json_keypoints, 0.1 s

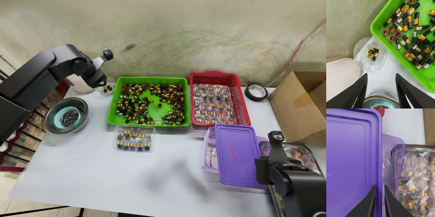R 302 -292 108, 43 -21 -88, -6 -98 20, 13. L 619 284 135, 33 -6 -94, -73 -65 -21, 44. Base. Camera 217 23 593, 50 1 -86, 0 -100 0
{"right": {"points": [250.9, -267.8, 213.6, 303.1, -276.3, 104.6, 301.0, -308.6, 111.2]}, "left": {"points": [578.7, 291.9, 248.3, 595.1, 263.3, 128.5, 641.9, 305.4, 142.2]}, "base": [0.0, 0.0, 0.000]}

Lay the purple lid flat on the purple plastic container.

{"right": {"points": [247.9, -265.4, 223.7, 296.8, -273.0, 113.0, 294.7, -305.9, 119.5]}, "left": {"points": [578.7, 292.0, 248.3, 594.8, 263.0, 128.4, 642.3, 305.6, 142.3]}, "base": [0.0, 0.0, -0.001]}
